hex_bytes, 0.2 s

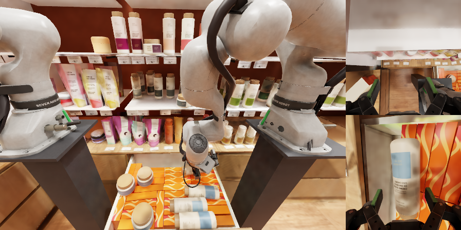R 129 600 495, 10 90 44, 14 42 -90, 87. L -700 -105 547, 0 87 49, 100 -2 4, 91. Camera 851, 1 46 89, 100 -1 0

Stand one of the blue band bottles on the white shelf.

7FE7FD8188008008000CB800800800800800800000
